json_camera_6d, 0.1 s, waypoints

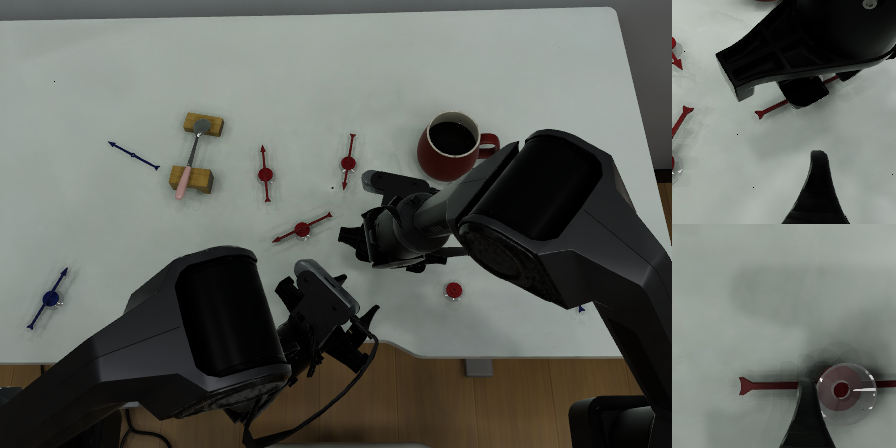R 83 35 877, 11 11 99, 97 21 -13, 44. L 24 98 801, 59 -35 73, 71 66 -25, 52. Camera 855, -1 -35 -94
{"right": {"position": [0.083, 0.035, 0.877], "rotation": [0.220, -0.972, 0.081, 0.970, 0.209, -0.126], "gripper": 0.044}, "left": {"position": [0.024, 0.098, 0.801], "rotation": [0.397, -0.660, -0.638, 0.706, 0.664, -0.248], "gripper": 0.052}}

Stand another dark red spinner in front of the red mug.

{"right": {"position": [0.078, 0.030, 0.877], "rotation": [0.228, -0.970, 0.078, 0.969, 0.219, -0.111], "gripper": 0.044}, "left": {"position": [0.025, 0.098, 0.800], "rotation": [0.393, -0.660, -0.640, 0.702, 0.665, -0.255], "gripper": 0.052}}
